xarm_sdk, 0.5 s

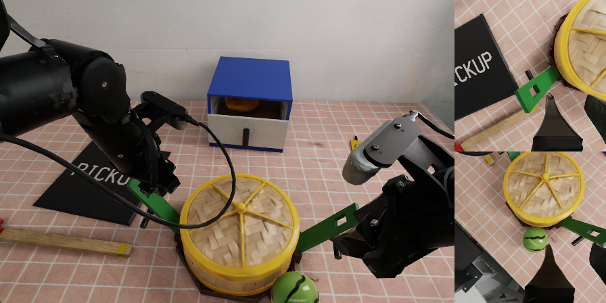R 189 -123 228, 34 33 -88, 68 -74 -1, 46. L 311 146 177, 26 -10 -96, -62 -78 -9, 39. Camera 15 33 510, 74 -1 -67, -1 -100 1
right.set_servo_cartesian([188.9, -123.2, 227.5, -179.1, -28.5, 42.2])
right.set_gripper_position(392)
left.set_servo_cartesian([310.8, 145.8, 177.3, -174.8, -15.4, -40.0])
left.set_gripper_position(335)

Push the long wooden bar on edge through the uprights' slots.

right.set_servo_cartesian([188.7, -123.2, 227.5, -179.1, -28.4, 42.2])
right.set_gripper_position(395)
left.set_servo_cartesian([317.3, 220.8, 182.4, -173.0, -13.4, -33.0])
left.set_gripper_position(341)
